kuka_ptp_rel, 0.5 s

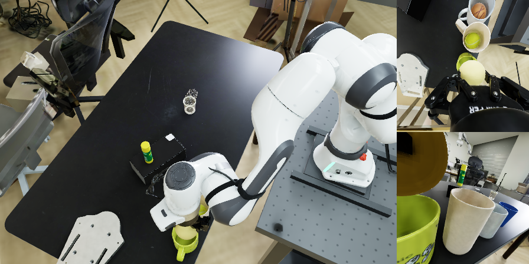R joints 48 25 6 -113 0 139 -51, 368 494 160, -2 1 -100, -97 -24 2, 64. Camera 203 752 1156, 24 -50 -83, -90 -44 0

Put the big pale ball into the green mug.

PTP_REL {A1 -0.34, A2 -0.06, A3 0.32, A4 -0.36, A5 -0.27, A6 0.64, A7 0.37}
GRIP(24.0)
